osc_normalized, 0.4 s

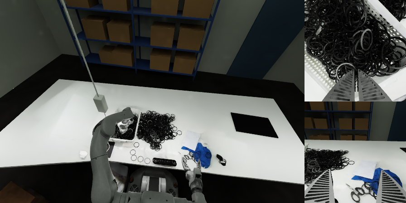R 355 -262 228, 93 -1 -37, -1 -100 1, 119. L 575 365 131, 8 26 -96, -69 -68 -24, 6. Camera -51 35 1280, 68 5 -73, 10 -99 3

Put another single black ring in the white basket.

[0.000, 0.000, 0.000, 0.000, 0.000, 0.000, -0.98, -0.141, -0.161, 0.160, -0.083, 0.001, 0.153, 0.65]
